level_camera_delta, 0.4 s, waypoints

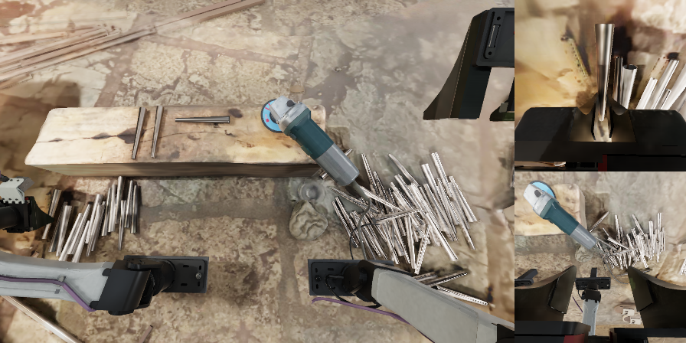R 286 246 154, 3 88 47, 100 -1 -4, 87. L -679 676 28, 6 94 33, 100 -5 -4, 13. Camera 703, 0 96 27, 100 0 0

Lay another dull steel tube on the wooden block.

R500500500 L494452500501500505487
